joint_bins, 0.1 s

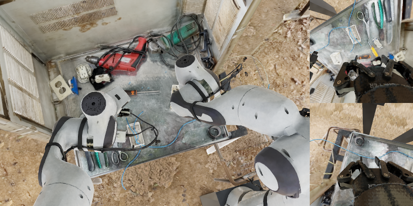R joints -6 14 19 -131 -10 121 3, 415 -219 101, -36 -15 -92, -28 96 -5, 52. L joints -31 -4 10 -141 0 147 -3, 484 122 203, 17 -6 -98, 34 94 0, 88. Camera 178 42 1255, 28 -8 -96, -27 -96 0

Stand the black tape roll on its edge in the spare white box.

130 132 128 128 120 118 120 204 128 128 128 128 128 128 128 255
